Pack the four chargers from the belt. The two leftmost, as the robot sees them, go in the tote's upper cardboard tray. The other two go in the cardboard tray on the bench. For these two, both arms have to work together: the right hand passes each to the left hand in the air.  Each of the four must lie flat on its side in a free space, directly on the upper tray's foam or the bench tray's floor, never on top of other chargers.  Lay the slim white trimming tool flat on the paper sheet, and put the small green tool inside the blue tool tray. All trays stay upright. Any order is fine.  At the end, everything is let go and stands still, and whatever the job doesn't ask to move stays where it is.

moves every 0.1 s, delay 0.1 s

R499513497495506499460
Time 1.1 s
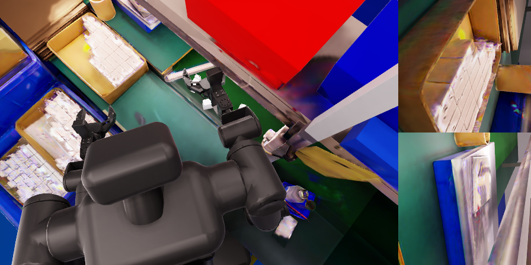C575 R496709378459527587591500542108e548701241 L391745348490528596599498511108e411701205

R497526494490512499460
R491532491488515500460e478505501
R491534491488518501471e474505504
R489534489488518501487
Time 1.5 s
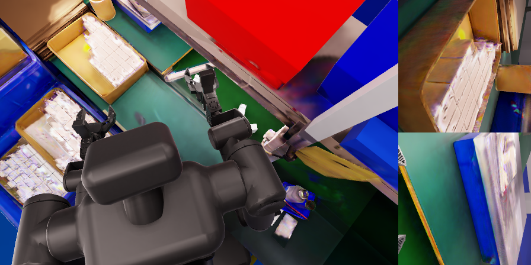C575 R497720376478540589597503523067e542702241 L391745348490528596599498511108e411701205

R486532487488519501495
R487528485488519500500e492505521
R486527484488519500500e494505525
R489527487489519499500
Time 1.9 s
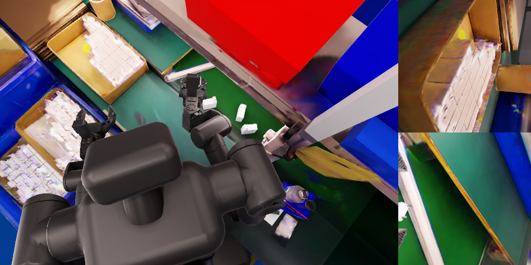C575 R494735368508558581599504488059e534704247 L391745348490528596599498511108e411701205

R488529487489519499500
R493529498493512500500e494503526
R497528511497506500500e500501524
R504517509499503498500
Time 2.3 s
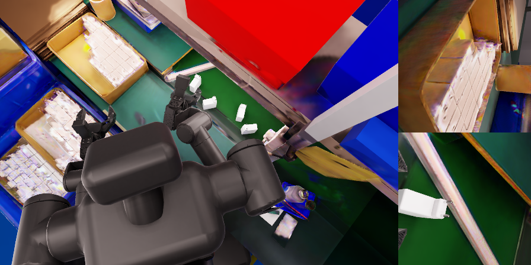C575 R492746366522566572595502469059e530705255 L391745348490528596599498511108e411701205

R499505504
R499499501
hold
hold
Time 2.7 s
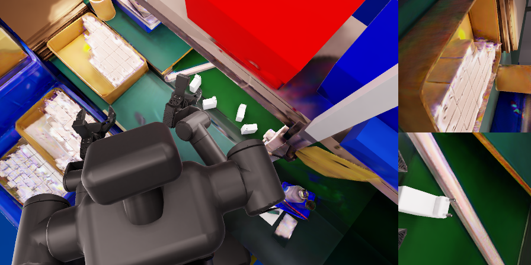C575 R492749368524566571595500468059e531705259 L391745348490528596599498511108e410701205

R501510508499501501500
R501521516498502501500
R503522516e505499522 Le486497499
R503517514e512499522 Le483496499
R505513511
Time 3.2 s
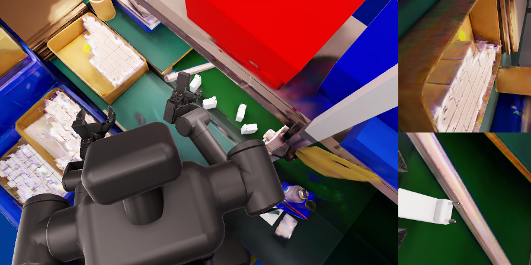C575 R493757373525568569594500466059e531705264 L391745348490528595599498511108e408701205

R502511509
R500506505500499501460e507499510
R500501502500499500460e508499507 Le490498500
R501499501500500499464 Le490498500
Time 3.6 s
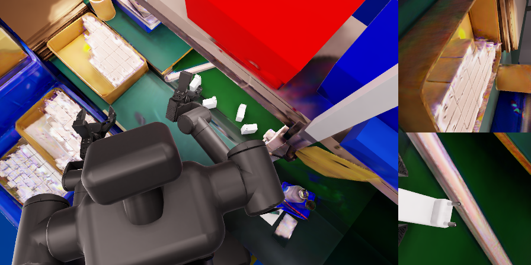C575 R494759375524568570594501467031e533705268 L391745348490528595599498511108e407700205

R499500500500500500483
R499500500500500500489
R499500500500500500489
R499500500500500500489
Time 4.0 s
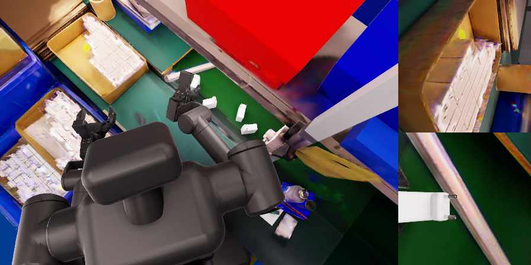C575 R494759375524568570594500467026e534705268 L391745348490528596599498511108e404700205

R497488500 L506498498496508494480
R494476499 L513495497492516488480
R478468494505498503490e507499502 L511488497491518488483
R464469488510496506490e508500497 L511487498492518488492
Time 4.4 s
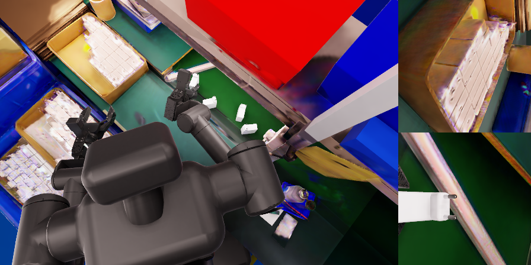C575 R491752374524566571594502467026e534705267 L396745346512537592598483494090e396697206

R450480479514491507490 L511486498492518488500
R443488474516489509490 L511487498491518488500
R440494469515486509490 L512485498490518488500
R440494469515485509490e503500494 L512486498490517488500
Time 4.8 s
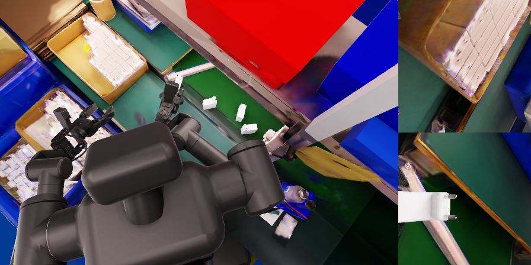C575 R472744368508552585596518480026e535705264 L403741344541543581590464474088e385693211

R441492471515483508490e504500502 L512486498490517488500
R440489475517481507490 L516487497489517487500
R442487476516481508490 L516486498489517487500
R443488475515481508490 L518485497488517487500
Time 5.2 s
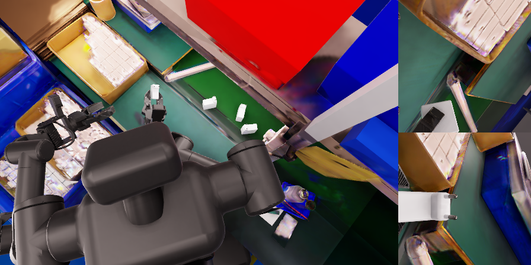C575 R445739355476527593593533515026e534705263 L411735342571542557568440459088e374688226

R454490480512486506490e488500511 L519485497488517488500
R463494484509490505490e486500514 L521484496488517488500
R479495492506494503490 L512491499493509493500
R492498498502498500490 L502497503498502499500
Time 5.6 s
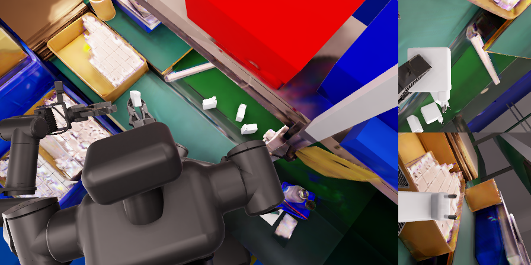C575 R430736348460512591587537533026e530705265 L418729340587536535549424457088e370684240

hold
hold
hold
hold
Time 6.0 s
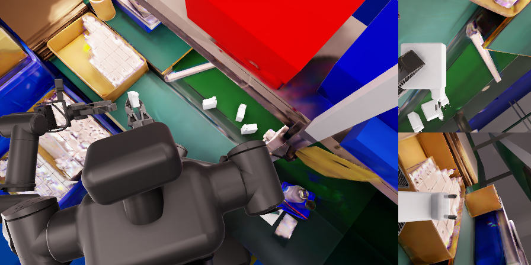C575 R430736348460512591587536534026e530705265 L418729340587536534549424457088e371685243

L513504504499500499500
L526507508497500499500
L531509509
Re503499512 L528508510
Re504499515 L522508509
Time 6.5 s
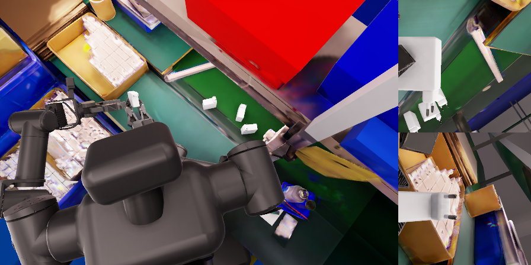C575 R430736348461512591587537533026e530705266 L428733344587537533548423459088e375687246

L518506507
R501502500 L513505506
R502502499 L511504504
R501502499 L506502503501500500462
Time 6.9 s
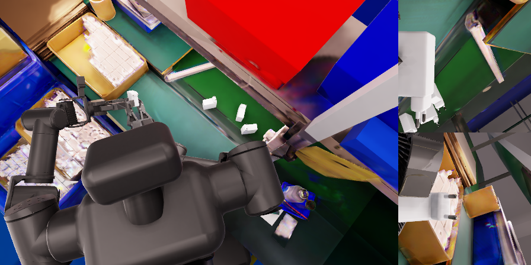C575 R429735348460512591587536534026e530705269 L435735346587537533548422459088e378689249

Re503499509 L502501502501500500462
Re502499509 L500500501500500500469
L500500500500500500487
L501500499500501500489
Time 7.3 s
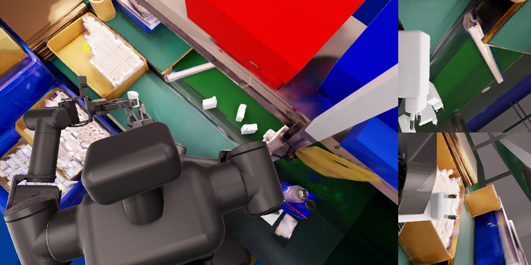C575 R430735348460512591587536534026e530705270 L435735347587536534548423459063e379690249

L501500499500501500489
L501500499500500500489
R500500500500500500520
R500500500500500500520
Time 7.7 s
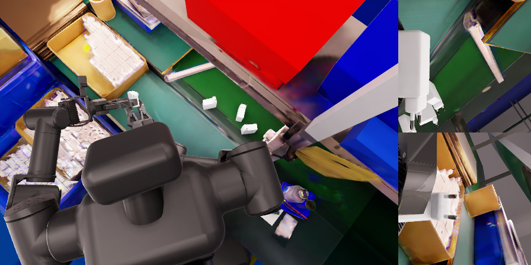C575 R430736348460512591587536534028e530705271 L435735347587537533548423459063e379690249

R500500500500500500516
R501500500500500500506
hold
hold
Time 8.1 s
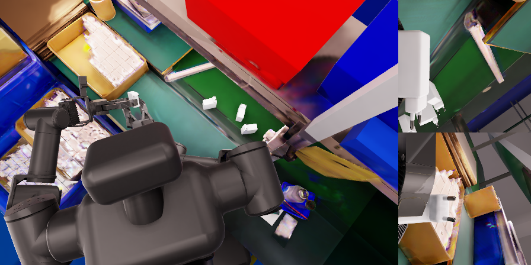C575 R430735348460512591587536534044e531705270 L435735347587537533548423459063e379690249

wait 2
R505499489
R509497478
R515498467 L488500509499501503490
R519499463498501499500 L477501517499502506490
R534503476494507491500 L458497499499505515490
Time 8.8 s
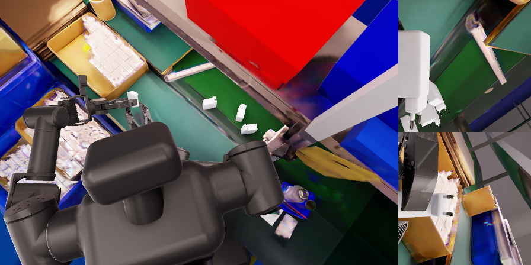C575 R436733338461512591588536533044e537704267 L431736349586540531550424459063e376687250

R546505489492513485500 L447496475498508522490
R552503505491515484540 L442497465499509524490
R550506512489515485540 L445500463499509523490
R551504517488516486531 L444506462498509523490
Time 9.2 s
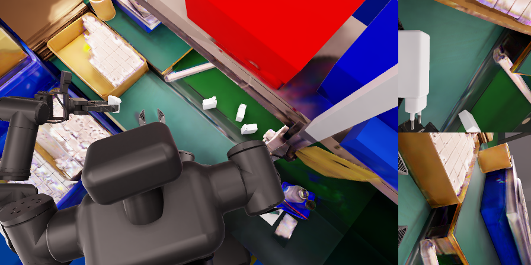C575 R453736337482529594597519513063e545704265 L412736338574563522565439455063e366677249

R552504517486516487513 L443509463498509523490
R556502516485515489500e507499483 L442512465498508522490
R559501516485514491500e506500476 L442513467499508521490
R564503507482513496500 L442516468499508520490
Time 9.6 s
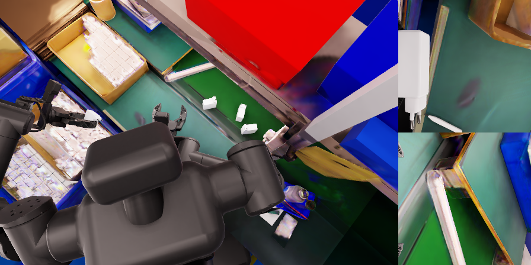C575 R478739345512551585599498487085e551702263 L385741322549587511577464447063e355664239

R565499505483511499500 L442517468498508520490
R564497501486507503500e525491475 L442519468497507519490
R562499497487505506500e527487466 L442519469497506518490
R549513499490504506500 L442519467497505518490
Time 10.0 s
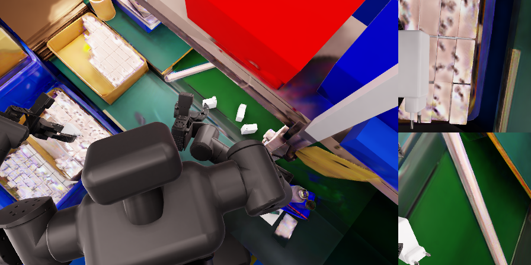C575 R499739345518568571598497478085e558700257 L364747311527596506578482440063e351657232

R533520509496502504500 L443520465497505518490
R516516505 L452516468497504515490
R508506501e494501489 L461513471497503512490
Re491503490 L478507484498502507490
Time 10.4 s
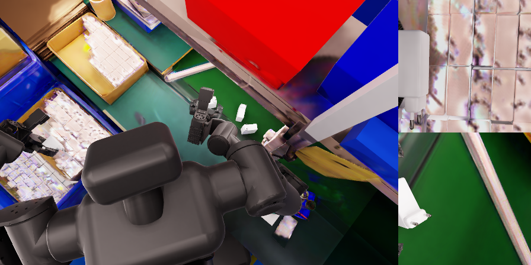C575 R510744348516573566597500476085e564697252 L341754297502600501576499435063e349652226

R500501498 L493503493
R501501499
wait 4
L500517502
L500533503501501500490
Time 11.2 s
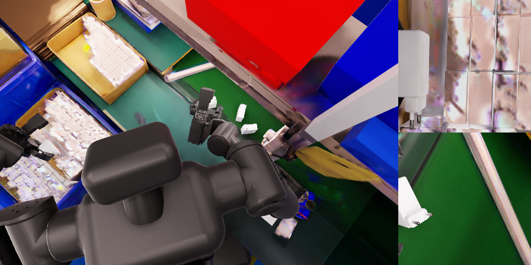C575 R510744347516574566597501476085e562698250 L339756296499600500576501435063e350653226

R498513505499501500500 L502540500
R497526511498502500500e482508502 L500537497
R499526512e484507503 L500528498
R502520511 L500522498
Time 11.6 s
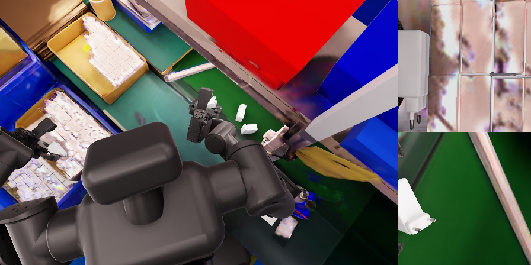C575 R509750349516575565597501475085e559699250 L339769296500600501575501434063e352659228

R504514510 L499517500
R503511509 L500515500
R502506506501500500461 L500509500500500500514
R501502503501500499461 L500504499500500500511
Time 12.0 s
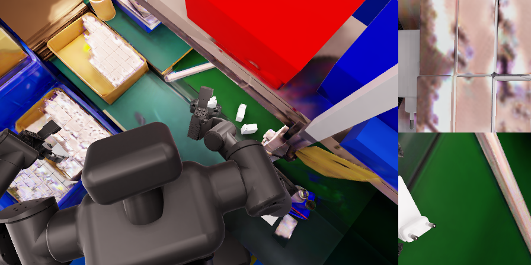C575 R510756353516575565597501475078e557700252 L339776296500600501575500434064e354663230

R500500501500500499469 L499501500500500500508
R500501500499500500486
R500501500500500500485
R500501500500500500485
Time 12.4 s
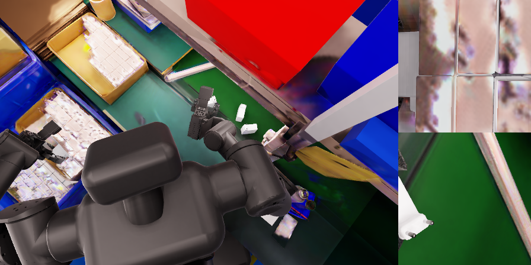C575 R510756353517574565597500475062e557700252 L339776296500600501575500434072e354664230

hold
R498489500 L500483500
R495478499 L500466500
R482471501507495503490 L506450507501500499500
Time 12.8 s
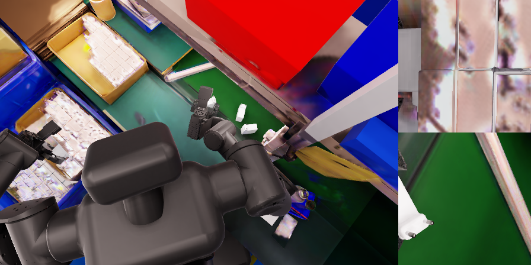C575 R509753352517575564597499475062e558699251 L340771295501600500575499434072e353661229

R472472501513490505490 L515443512501499497500
R463485494515486505490 L535452522501499491516
R459494492517484505490 L549465529501498487516
R455499489517483505490 L558473532501498486513
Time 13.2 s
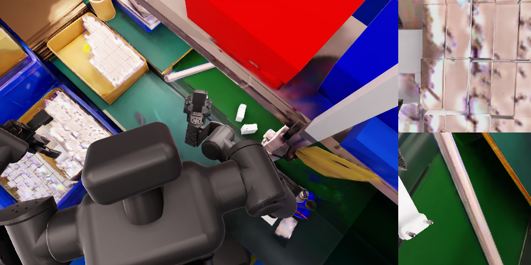C575 R497744354501561579599510491062e561698249 L349754300510600499576492436079e350655228

R455501488516482504490 L558475533501498485506
R452500489516482504490 L559476533500498484500
R451498490516482503490 L557476532500498484500
R447495490516482503490 L557476532500498484500
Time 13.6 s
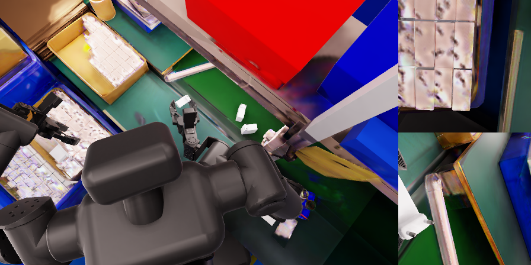C575 R476743349473536589596515523062e561697248 L377744314535594499574472439088e354662239

R446492490516482503490e484508505 L556475531499498484500
R444488489517481503490e481509508 L557474531498498484500
R444486489517482502490 L557474531498498484500
R446485488517483501490 L556474531498499483500
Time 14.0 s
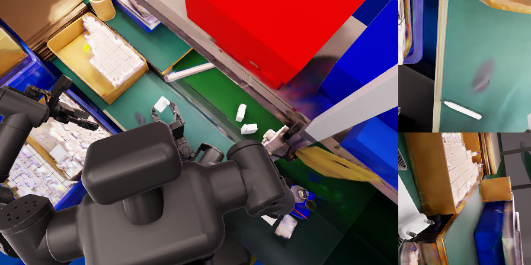C575 R453739344448514584585509551062e555700252 L401734325556583497566453442088e360667252

R445481487517482502490 L556474530498499483500
R455484488514485502490 L547477526498499486500
R464486491512488501490 L540481522499499488500
R480491495507494501490 L520490513499499493500
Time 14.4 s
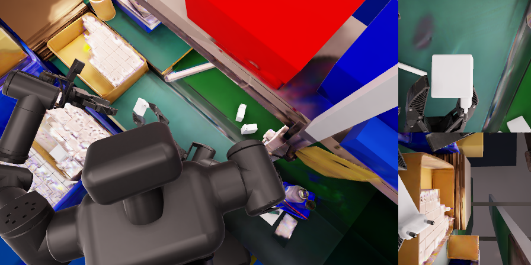C575 R435733338431497572572499569062e549703258 L421726336572569496555439443088e367671262

R494495500 L505496505
R499497500 L498499502
R499497500
R499497500
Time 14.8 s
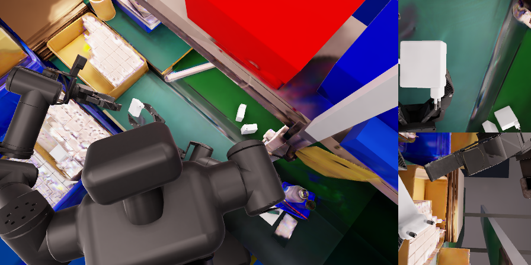C575 R433732338430495571571498570062e547703260 L423725337574567496554437444088e369672265

R499497501
R500498501
R500498500
hold
hold
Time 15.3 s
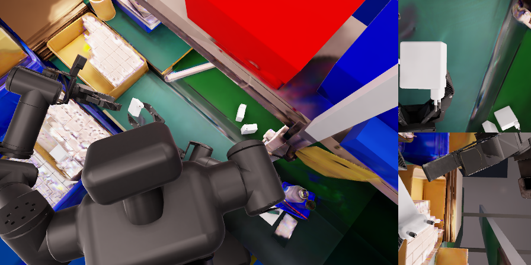C575 R433732338430494571571498570062e547703260 L423725337574567496554437444088e370672265

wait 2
L513510499500501501500
L526520498499503501500
L530523495498503500500
L524522496
Re504499508 L517517497
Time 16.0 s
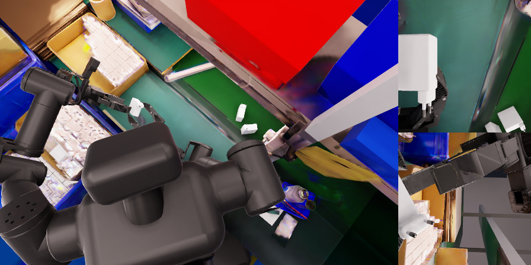C575 R433732338430494571571498570062e547703260 L432732337573568493553438443088e374676267

Re504499509 L514513497
L506507499500499500462
L502502500500499500462
L500500500500500500469
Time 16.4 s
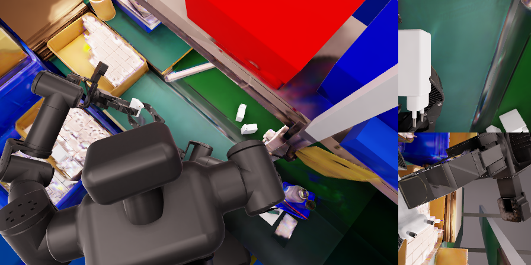C575 R433732338430494571571497570062e547703262 L435736336573568493553437443064e377678267

L501500500500500500486
L501500500500500500489
L501500500500500500489
L501500500500500500489
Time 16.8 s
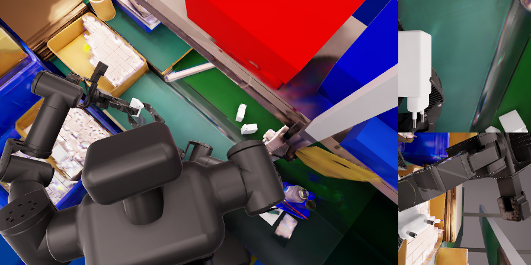C575 R433732338430494571571498570062e547703262 L435736336573568493554437443063e377678267

R500500500500500500520
R500500500500500500520
R500500500500500500516
R500501500500500500507
